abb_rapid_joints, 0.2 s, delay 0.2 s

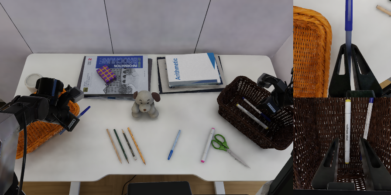R joints -23 125 -97 53 19 -64, 385 -439 119, 27 25 -93, 68 -74 0, 32. L joints -5 107 -65 31 -12 31, 332 261 122, 27 -23 -93, -63 -77 0, 8. Camera -1 19 873, 49 -2 -87, -2 -100 2
T_ROB_R: MoveAbsJ [-22.7,125.2,-96.8,53.5,19.5,-64.4], vmax, fine, tool0;
T_ROB_R: g_MoveTo 31.9;
T_ROB_L: MoveAbsJ [-5.0,107.0,-64.8,31.2,-12.0,31.2], vmax, fine, tool0;
T_ROB_L: g_MoveTo 8.5;

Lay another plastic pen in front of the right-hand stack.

T_ROB_R: g_MoveTo 32.1;
T_ROB_L: MoveAbsJ [-29.5,108.9,-66.2,27.1,-3.3,4.8], vmax, fine, tool0;
T_ROB_L: g_MoveTo 0.0;
